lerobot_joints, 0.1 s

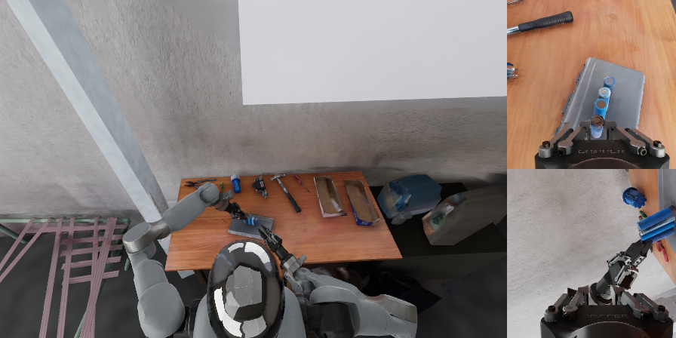R joints -64 35 -30 111 149 3 -37, 421 -68 199, 81 58 11, -17 41 -90, 29. L joints 3 -55 50 -72 -28 27 56, 544 11 95, 2 -57 -82, -100 -3 -1, 18. Camera -115 -11 1256, 66 -3 -75, -5 -100 -1
{"right_j1.pos": -64.0, "right_j2.pos": 35.3, "right_j3.pos": -29.6, "right_j4.pos": 111.1, "right_j5.pos": 149.1, "right_j6.pos": 3.3, "right_j7.pos": -36.7, "right_grip.pos": 29, "left_j1.pos": 2.6, "left_j2.pos": -55.3, "left_j3.pos": 49.7, "left_j4.pos": -72.4, "left_j5.pos": -27.6, "left_j6.pos": 26.6, "left_j7.pos": 55.9, "left_grip.pos": 17}

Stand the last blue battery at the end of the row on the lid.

{"right_j1.pos": -64.0, "right_j2.pos": 35.3, "right_j3.pos": -29.6, "right_j4.pos": 111.1, "right_j5.pos": 149.1, "right_j6.pos": 3.3, "right_j7.pos": -36.7, "right_grip.pos": 30, "left_j1.pos": 2.6, "left_j2.pos": -55.7, "left_j3.pos": 49.8, "left_j4.pos": -72.4, "left_j5.pos": -27.5, "left_j6.pos": 26.7, "left_j7.pos": 55.7, "left_grip.pos": 0}
